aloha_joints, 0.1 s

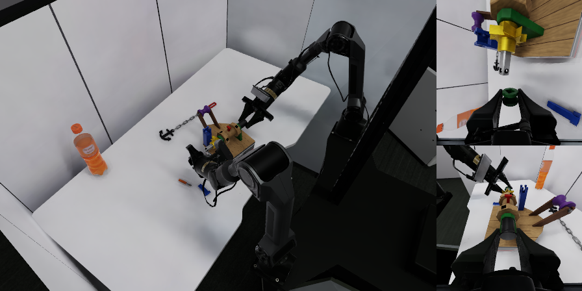R joints 11 110 -45 -83 -55 33, 319 -68 113, 21 88 -43, 97 -24 -1, 30. L joints -18 98 -32 13 -26 69, 372 168 92, 72 -33 -61, -64 2 -77, 29. Camera -38 620 937, 36 -51 -78, -82 -57 0
[-0.306, 1.707, -0.567, 0.226, -0.454, 1.205, 0.29, 0.187, 1.925, -0.779, -1.454, -0.953, 0.573, 0.30]

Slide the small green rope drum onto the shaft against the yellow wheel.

[-0.402, 1.688, -0.533, 0.071, -0.563, 1.448, 0.16, 0.187, 1.925, -0.779, -1.454, -0.953, 0.573, 0.15]
